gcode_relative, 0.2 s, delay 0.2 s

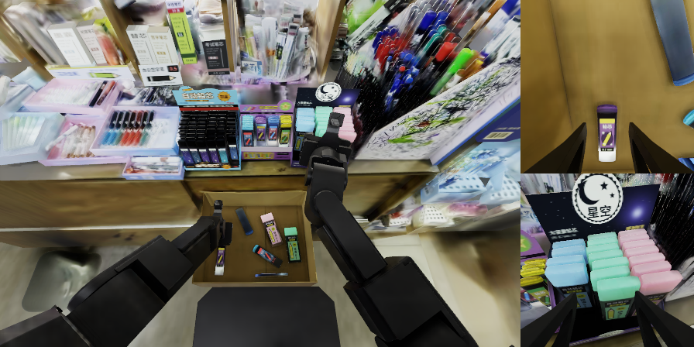R 589 -135 422, 91 -19 -38, -21 -98 -1, 57. L 431 166 68, 7 0 -100, -2 -100 0, 42. Base. Camera 218 25 882, 50 0 -86, 0 -100 0

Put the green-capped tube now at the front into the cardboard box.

T1 G91 G1 X2.9 Y0.0 Z1.5 A-0.1 B-0.2 C0.1 S57.9
T2 G91 G1 X0.0 Y0.0 Z0.0 A0.0 B0.0 C0.0 S43.0
